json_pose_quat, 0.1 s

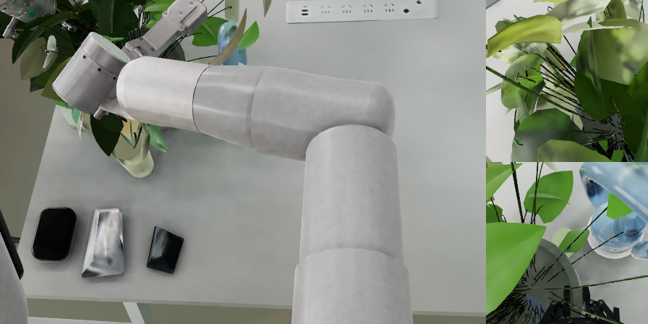R 524 35 130, 50 -10 -86, -62 -74 -27, 15. L 627 154 133, 23 -42 -88, -67 -72 17, 14. Camera 9 -211 857, 46 14 -88, 5 -99 -13
{"right": {"position": [0.524, 0.035, 0.130], "rotation": [0.048, -0.895, 0.358, -0.260], "gripper": 0.015}, "left": {"position": [0.627, 0.154, 0.133], "rotation": [0.162, 0.910, -0.336, 0.184], "gripper": 0.014}}

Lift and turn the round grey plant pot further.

{"right": {"position": [0.534, 0.027, 0.132], "rotation": [0.063, -0.916, 0.301, -0.259], "gripper": 0.000}, "left": {"position": [0.619, 0.163, 0.135], "rotation": [0.153, 0.929, -0.276, 0.195], "gripper": 0.000}}
